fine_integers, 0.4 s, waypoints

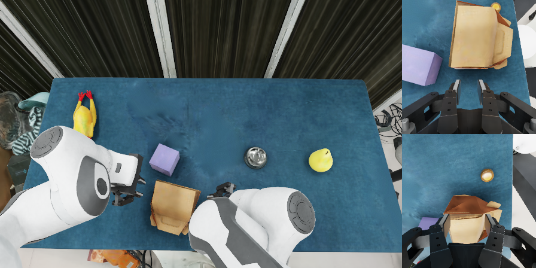R 310 -3 134, 11 45 -89, -97 24 1, 52. L 361 199 131, -4 -30 -95, -99 11 1, 27. Camera 215 13 890, 38 2 -92, 4 -100 0
30971,-261,13367,-16787,21580,4238,5187,36072,19932,13099,19336,-21502,2842,2675

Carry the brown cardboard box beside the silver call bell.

32057,312,11982,-16412,21842,3974,5171,36373,19971,12004,19329,-21528,3052,2719
